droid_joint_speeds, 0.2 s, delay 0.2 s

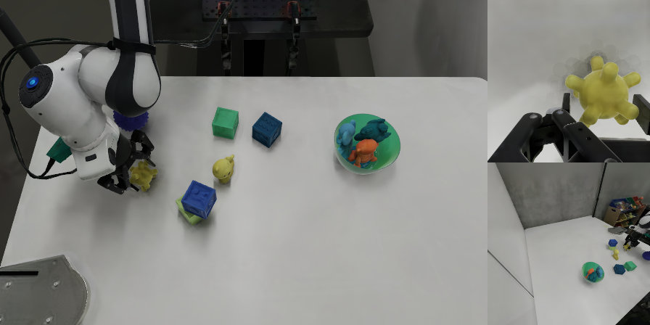R joints -48 62 19 -87 -8 138 -88, 577 -298 39, 1 26 -97, -84 52 13, 64. Camera 956 -73 836, -46 1 -89, 2 100 0

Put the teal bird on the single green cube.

[-0.03, -0.13, 0.02, -0.04, 0.02, -0.10, 0.01, 0.04]
